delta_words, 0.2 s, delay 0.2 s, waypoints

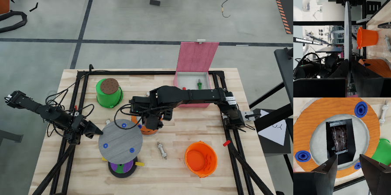R -11 712 263, -28 95 16, -95 -30 10, 31. L -212 681 162, 94 0 -33, 0 100 0, 4. Camera 919, -2 90 44, 100 2 0

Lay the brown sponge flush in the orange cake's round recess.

R left 10 up 10 away 15 tipnear 8 cw 15 tipleft 9 close 7 L right 0 tipaway 0 close 4
